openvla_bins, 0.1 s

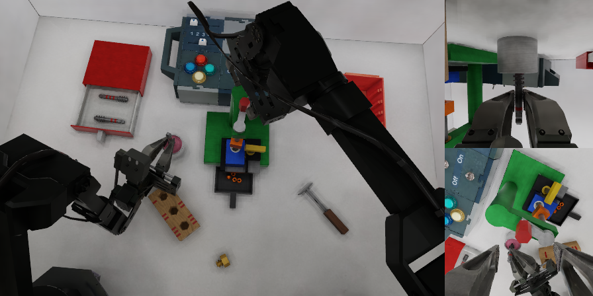R 42 -91 568, -9 25 96, 38 90 -20, 57. L -125 -13 736, 42 -74 53, -89 -43 11, 10. Camera 774, 1 -29 -96

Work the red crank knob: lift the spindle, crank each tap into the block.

127 127 130 126 133 130 211 128 128 128 128 128 128 0
